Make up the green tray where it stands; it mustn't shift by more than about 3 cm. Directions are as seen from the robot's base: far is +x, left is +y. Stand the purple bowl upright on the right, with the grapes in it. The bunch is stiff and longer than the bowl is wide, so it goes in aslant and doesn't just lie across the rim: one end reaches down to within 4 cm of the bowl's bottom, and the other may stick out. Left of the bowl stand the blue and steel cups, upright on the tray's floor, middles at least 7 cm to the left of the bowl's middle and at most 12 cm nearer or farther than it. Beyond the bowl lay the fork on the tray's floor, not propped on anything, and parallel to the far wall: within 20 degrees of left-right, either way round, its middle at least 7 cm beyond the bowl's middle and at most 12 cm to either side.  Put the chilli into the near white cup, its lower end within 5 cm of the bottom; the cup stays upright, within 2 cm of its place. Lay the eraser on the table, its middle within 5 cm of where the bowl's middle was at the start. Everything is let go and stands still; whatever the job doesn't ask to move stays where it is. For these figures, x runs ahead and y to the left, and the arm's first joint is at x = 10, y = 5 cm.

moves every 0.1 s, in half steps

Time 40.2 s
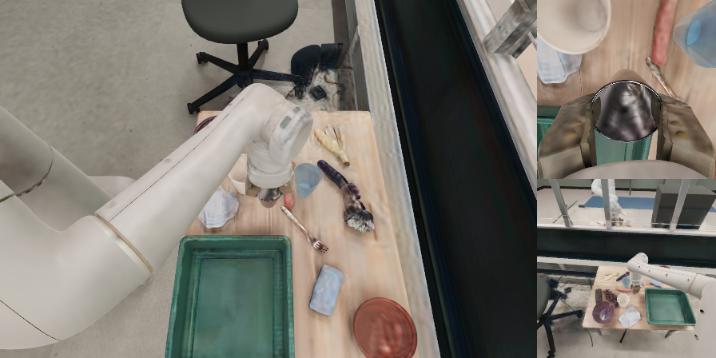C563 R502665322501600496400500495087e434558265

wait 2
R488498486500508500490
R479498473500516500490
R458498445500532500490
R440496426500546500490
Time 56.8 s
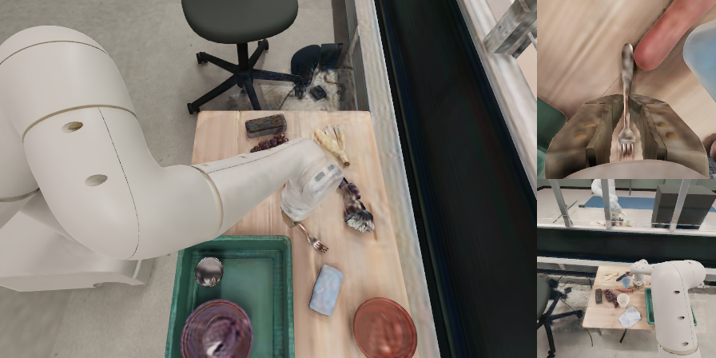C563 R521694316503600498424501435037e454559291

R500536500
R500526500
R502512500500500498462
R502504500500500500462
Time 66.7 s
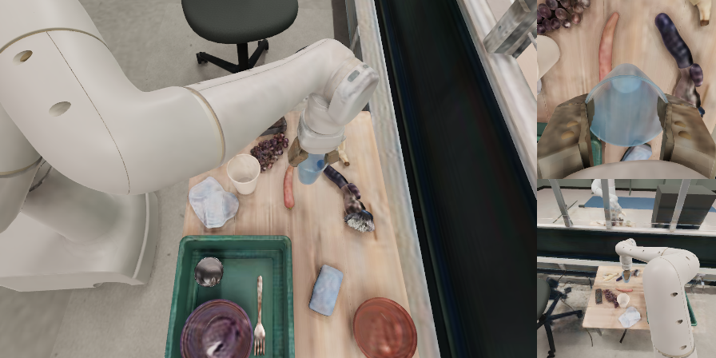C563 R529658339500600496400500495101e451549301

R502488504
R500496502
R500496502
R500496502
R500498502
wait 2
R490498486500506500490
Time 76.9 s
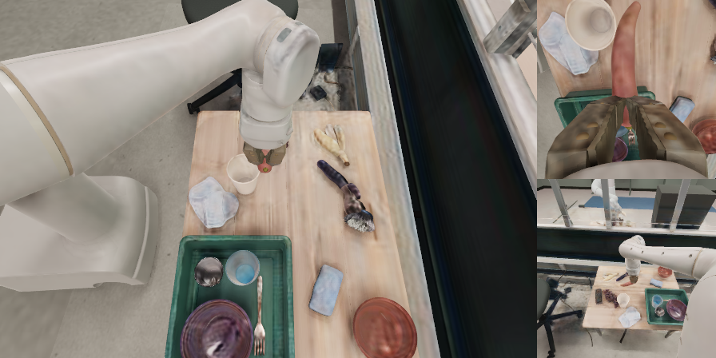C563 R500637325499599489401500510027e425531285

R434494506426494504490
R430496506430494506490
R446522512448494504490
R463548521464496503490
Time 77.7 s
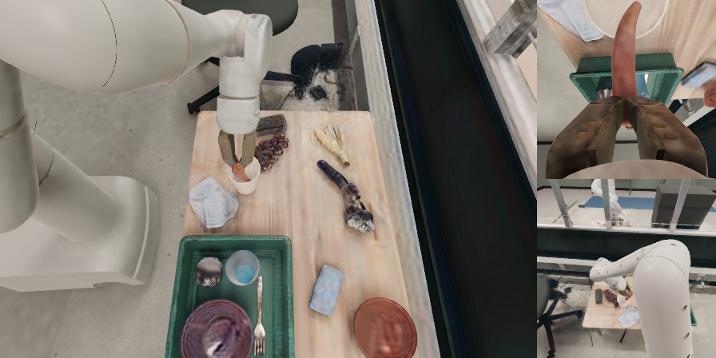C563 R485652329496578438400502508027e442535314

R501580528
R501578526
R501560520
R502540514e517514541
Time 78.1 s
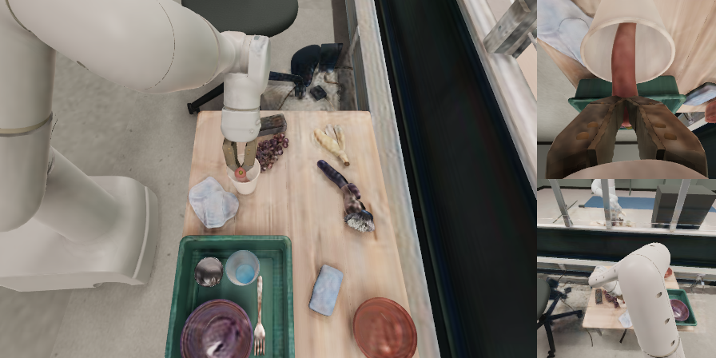C563 R484665334496578437400501507027e449541321

R502520506500500500529e505502528
R500506502498498502529
R500502500500500502523
R500502500500500500505
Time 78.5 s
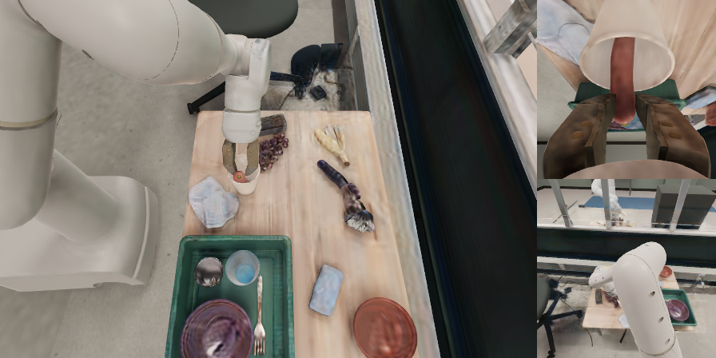C563 R485667334496578437400501507054e450541325

hold
hold
hold
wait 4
R502486512
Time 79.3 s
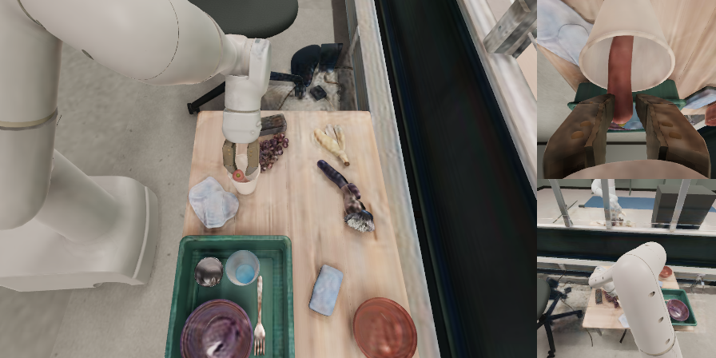C563 R485667334496578437400501507054e450541325

R501472522
R505448542
R506432556502498500500
R514450574512472512508e481476523
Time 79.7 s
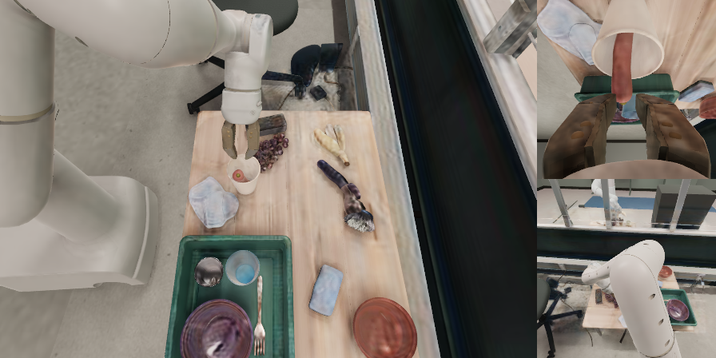C563 R485658343497578438400498503055e447539327

R517476583521450525508e485482520
R520498579523440529511
R520512575525436529508
R518520571525436529510
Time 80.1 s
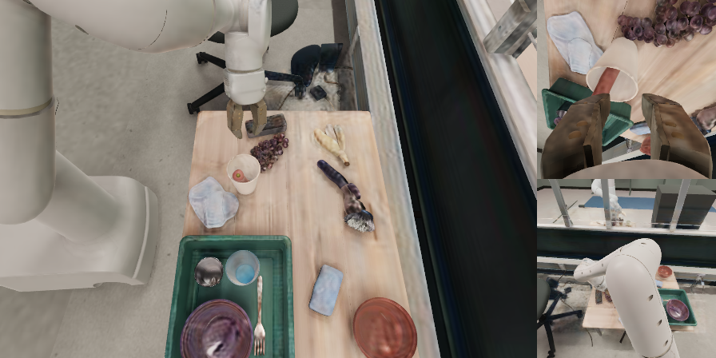C563 R489658360504588453412481456069e446538329

R518520567525434529507
R520522567523432525507
R520522567523432521505
R516522569523432521505
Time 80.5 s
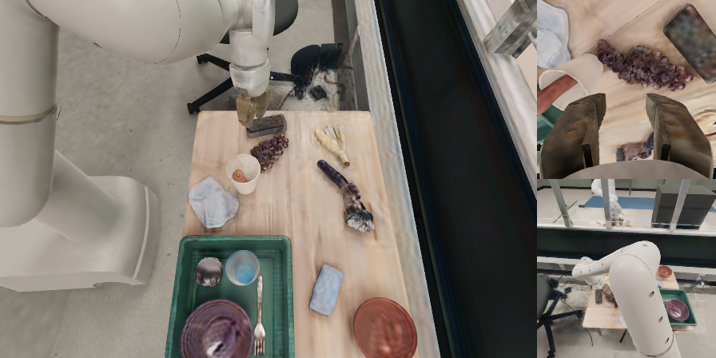C563 R493663376507596472452479415077e449541328

R518520567523432519500
R520520567524430515500
R518520565524430511500
R516532559522438511500
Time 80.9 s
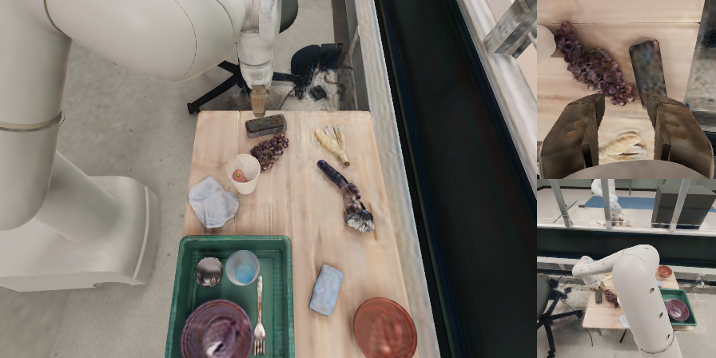C563 R496667391507600493505493400079e452546327

R514544552520444509500
R509550528512470506500
R504546508504492504500e522534499
R502526500
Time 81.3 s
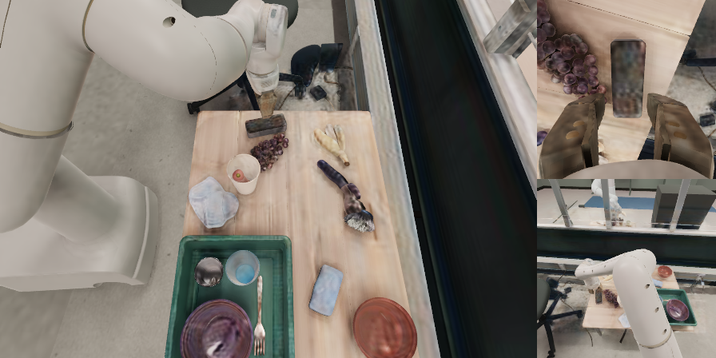C563 R497675397504600501525500403079e457552327

R500508498
hold
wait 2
R502514500
R500528500
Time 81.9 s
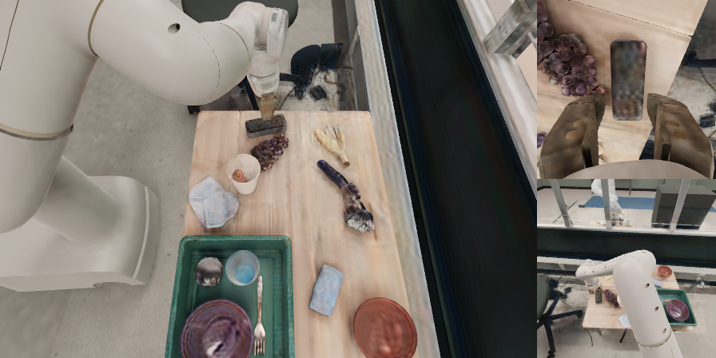C563 R497677397503600501525501403079e457553327

R498554500
R498570498
R496574496
R496566498
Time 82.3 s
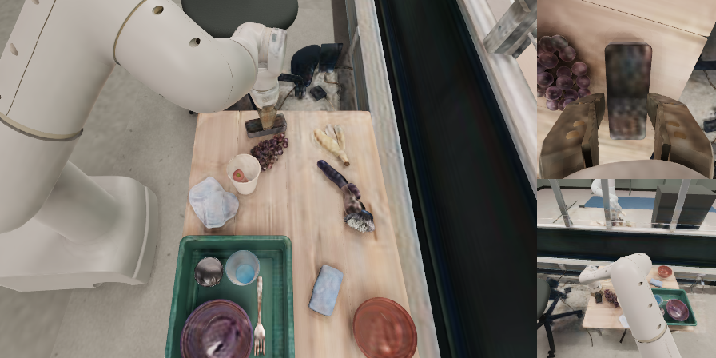C563 R497690397504600502525501403079e461560330

R496550498
R496536498
R498518500500500500460
R498506500500500500460
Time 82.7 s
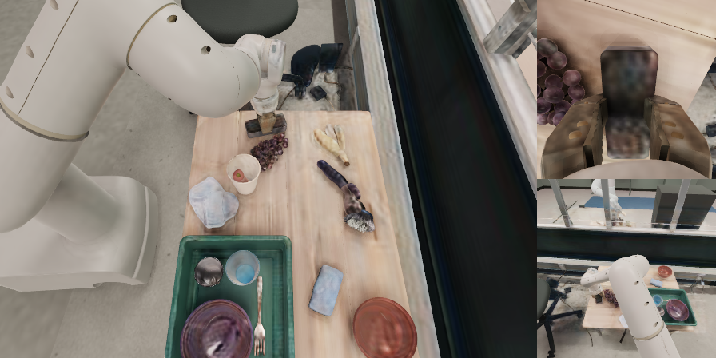C563 R497696397503600502525501403061e463563332

R500502500500500500460
R500502500500500500460
R498500500500500500460
R500500500500500500460
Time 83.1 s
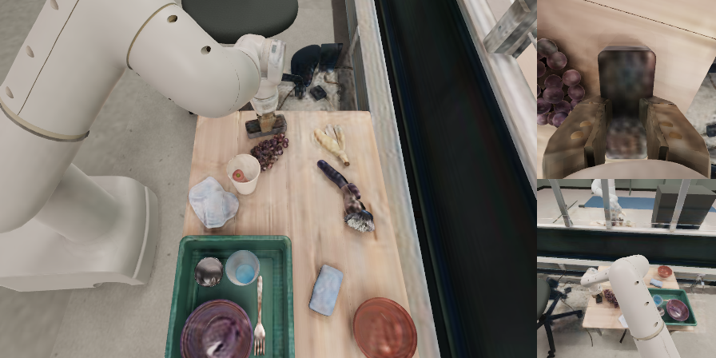C563 R497696397503600502525501403055e463563332

R500486508
R498470514
R499460522
R499458524
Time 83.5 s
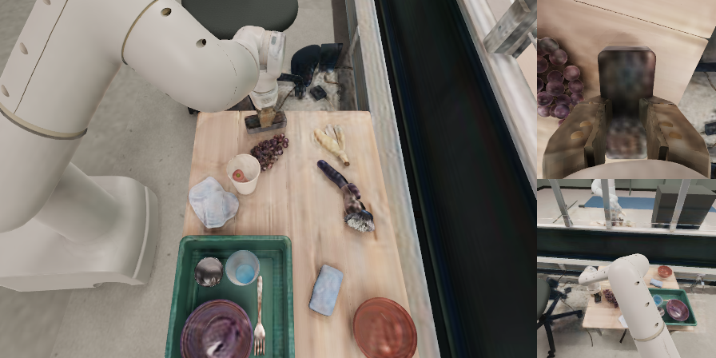C563 R497691399503600501524500403054e462561332

R499474518
R502490510
R500498504
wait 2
R486498496500496500490
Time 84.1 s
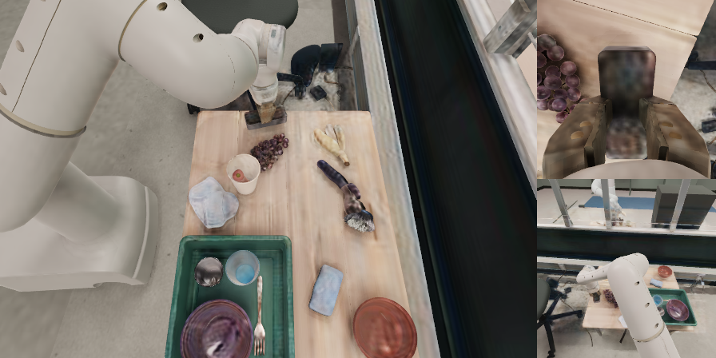C563 R496689400503600502525501403054e461559332

R472498487500492500490
R445498472500486500490
R427496462500482500490
R407494453500476500490
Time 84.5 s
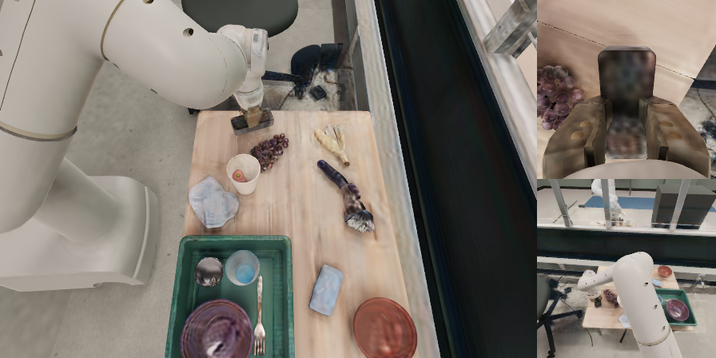C563 R483689395503600502536501407054e458555327

R398494447500474498490
R394494445500474498490
R394494447500472500490
R423512460500480500490e487492470
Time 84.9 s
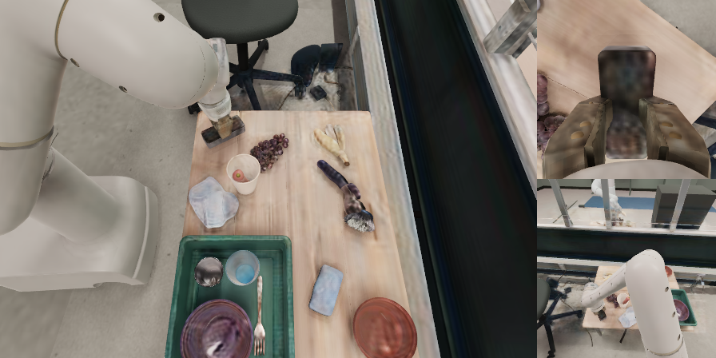C563 R464688385503600502552501415054e453548320

R451532472500488500490e504512486
R472538485
R488534492
R498520496500500500520
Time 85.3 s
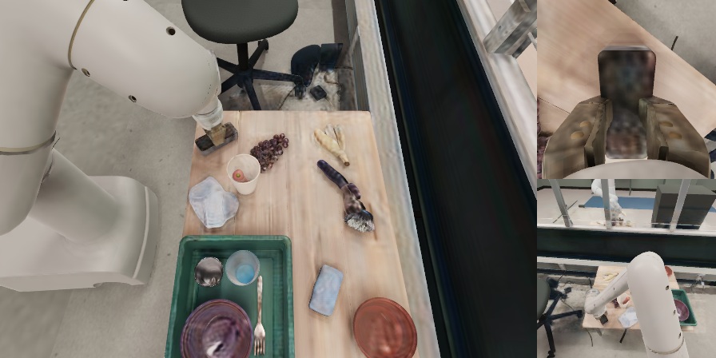C563 R458695382503600503556501417055e454551320

R498510496500500500520
R498502498500500500516
hold
hold
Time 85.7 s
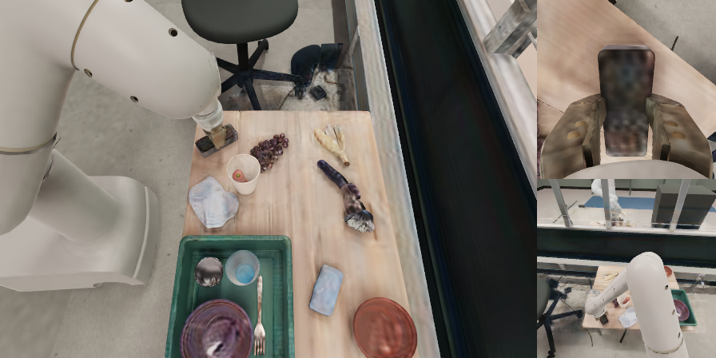C563 R458695382503600503556501417072e454551320

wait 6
R500484500
R500468500
R506438502
R510418500
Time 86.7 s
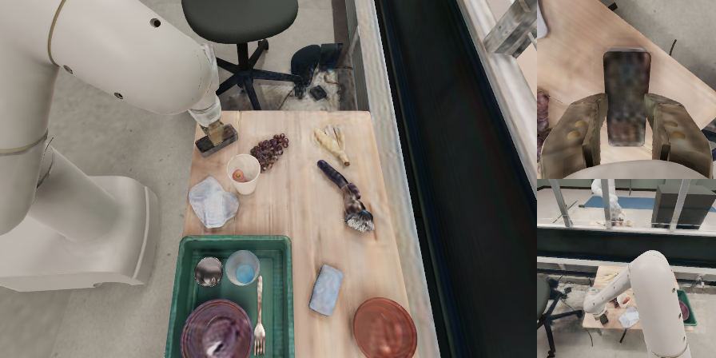C563 R457687381502600502557500418072e451547317

R558428500502490498517
R600448495502482498517
R622466490500484498520
R626476488500482500513
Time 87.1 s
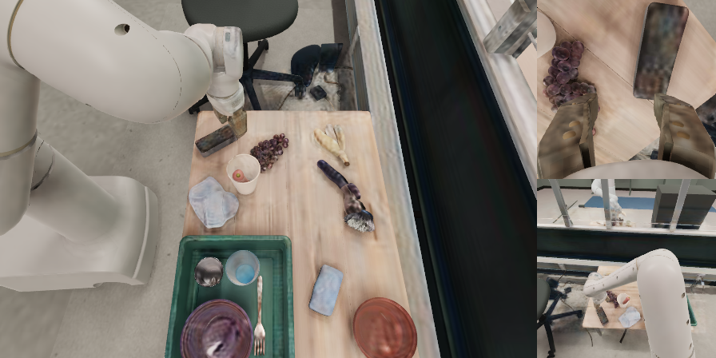C563 R476677381502600503568500427096e449545312

R626482488500480500511e524532487
R626484486500480500506e528538491
R610502487502484500500
R594516489500488500500
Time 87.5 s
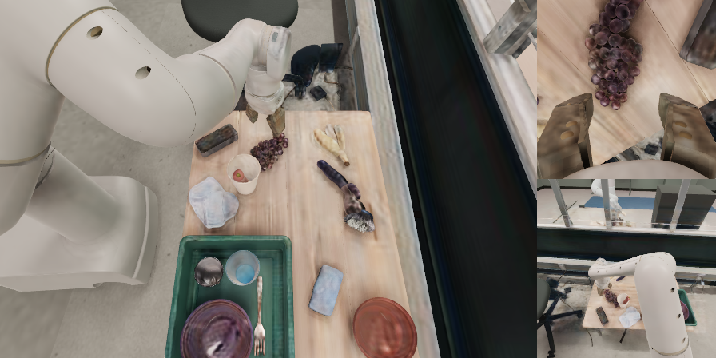C563 R498674379502600504578500437104e454551311

R552532492498494500500
R518538499
R502524500
R502508498
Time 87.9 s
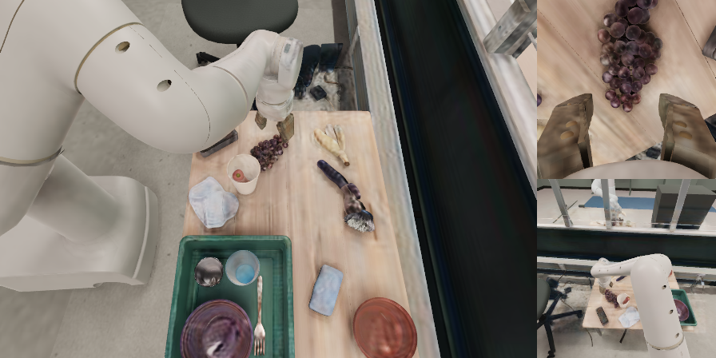C563 R504680378502600503579500439104e458556313

hold
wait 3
R500514502
R500530502
R498554500
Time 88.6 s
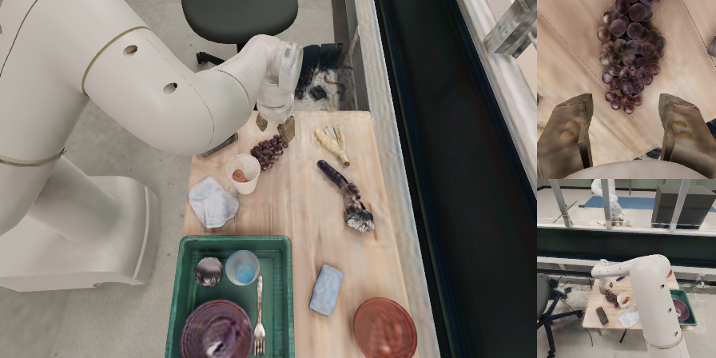C563 R505683378503600503579500439104e459557314

R496570498
R494572498
R494566498
R496548498
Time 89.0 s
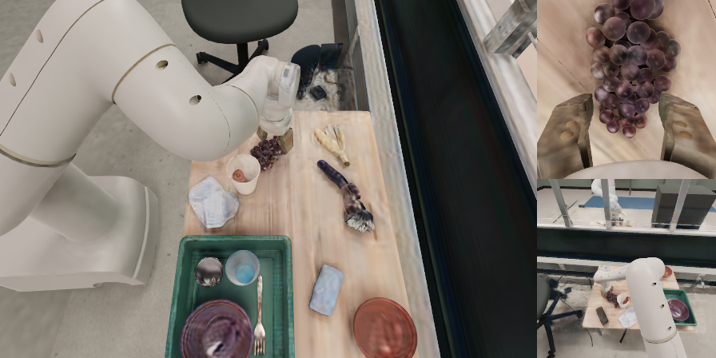C563 R505697378503600503579500439104e463565317

R496534498
R498516500500500500460
R498506502500500502460
R500502500500500500460
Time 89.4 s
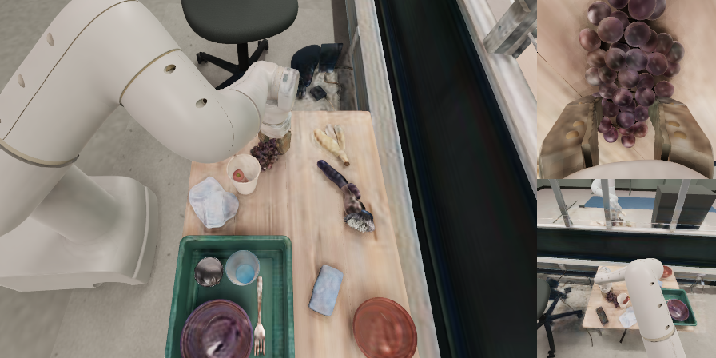C563 R504700378502600503580500439079e464566317

R498500498500500502460
R498500498500500500460
R498500498500500500460
R500488504
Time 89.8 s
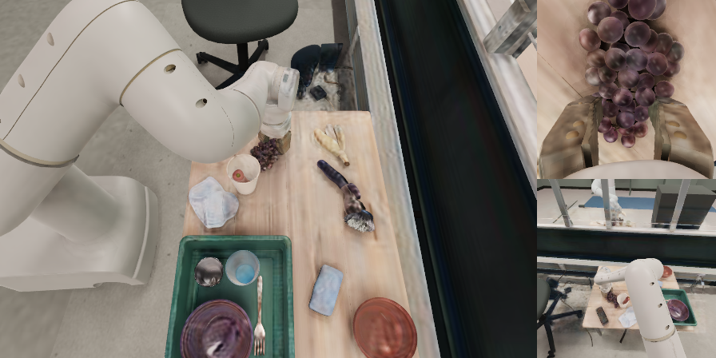C563 R504700378502600503580500439079e464566318

R502476510
R509450526
R511434538
R513426544
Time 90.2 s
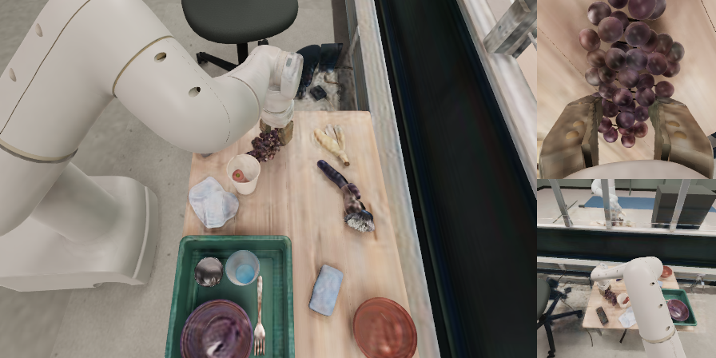C563 R505692381502600503579500439079e463563319

R513426542
R509442534
R507458524
R502478510
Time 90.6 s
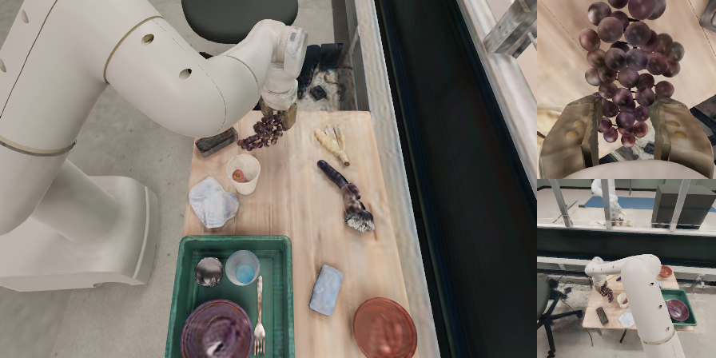C563 R507680388502600503580500439079e461560321

R502490506
Re502506494
Re502506494
hold
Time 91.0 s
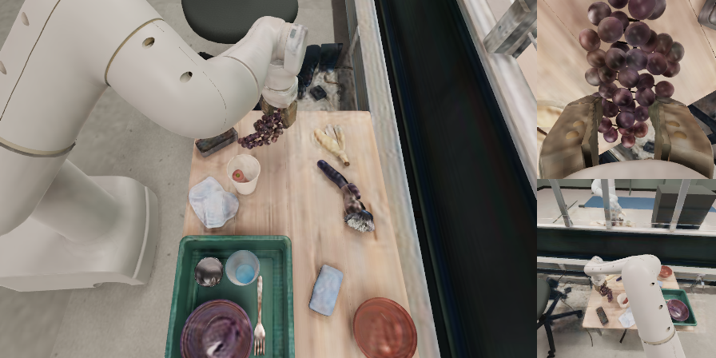C563 R507680389502600503580500440079e461560321

hold
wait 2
R498484494
R498466490
R499432482500502498490
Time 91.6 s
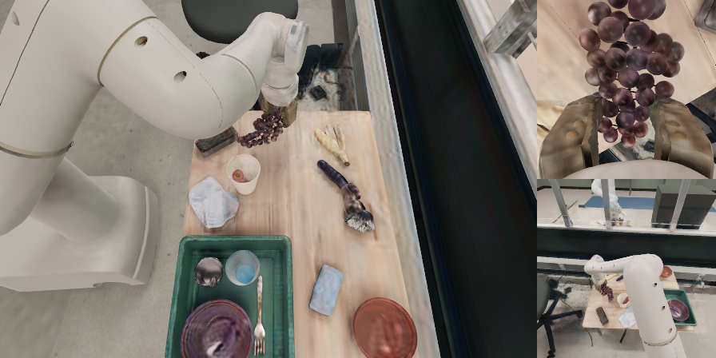C563 R507675387502600503579500439079e459557318

R497408474500504496490
R497388460502506494490
R496380448502508494490
R496386426502512492490
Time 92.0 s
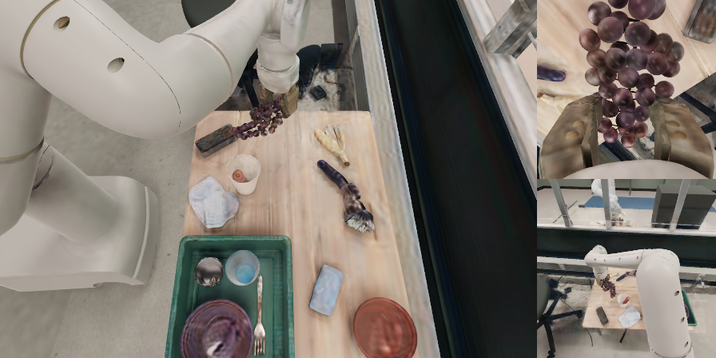C563 R506654378505600504576498435079e449546308

R495396414502514490490
R491414394502518488490
R488428386504518486490
R486452374504520486490
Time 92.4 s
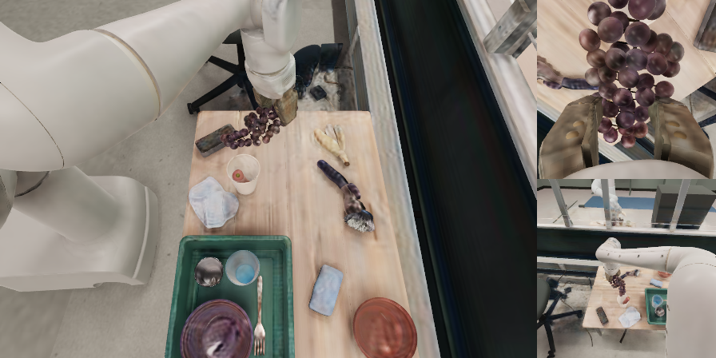C563 R505639361513599505569495428079e436536295

R486466368504522486490
R486482364504522486490e408474419
R486490364504522486490e408480425
R482498359504522486490
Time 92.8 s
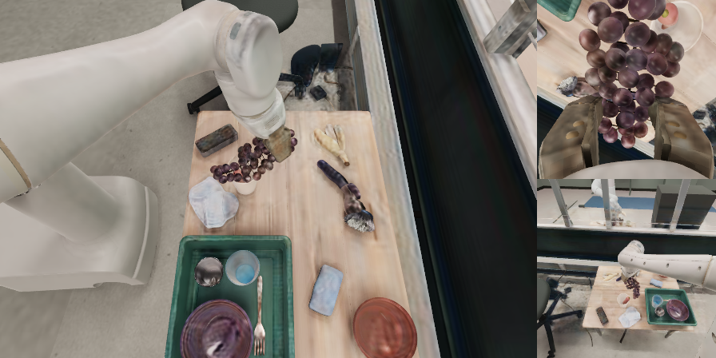C563 R503635335523597506557492418079e418530279

R482498361504522486490
R482496361502522486490
R484498359502522486490
R482502359504522488490
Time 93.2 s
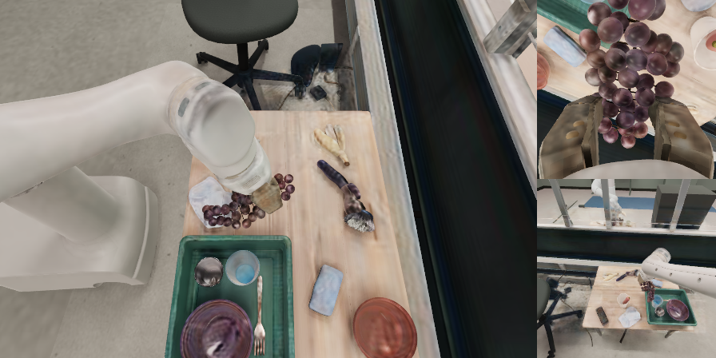C563 R501635309534594505543490410079e400526270

R480506359504522488490
R480514359504522488490
R480518361504520488490
R480530363504520488490
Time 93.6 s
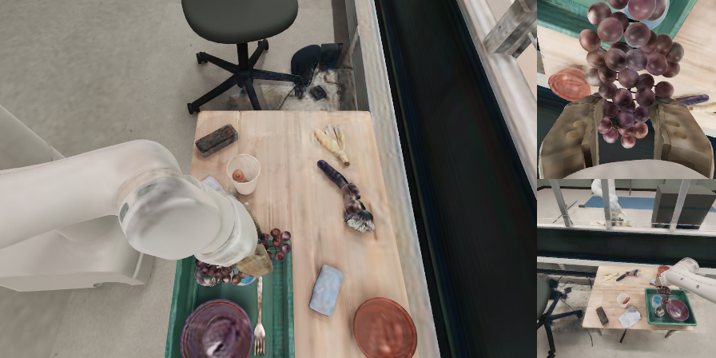C563 R498637278545589503527490404079e387526263

R480538365504520490490
R478548369504518492490e475526459
R480554371506516492490e479534453
R481570389506514494490
